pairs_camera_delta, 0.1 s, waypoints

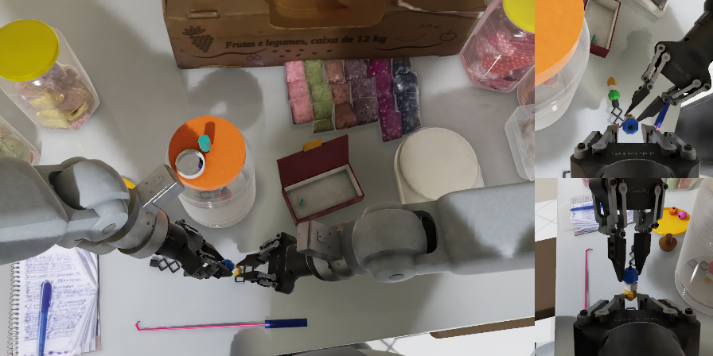R -45 155 898, -70 23 68, 9 -91 40, 17. L -71 143 876, 51 39 77, 48 62 -62, 32. Camera 980, 0 -33 -95

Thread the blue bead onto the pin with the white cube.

R: position x=+0 y=-1 z=+0 rotation rx=+0.1 ry=+0.0 rz=-0.1 grip=-15 | L: position x=-10 y=-7 z=-14 rotation rx=-0.7 ry=+0.5 rz=-0.2 grip=+1
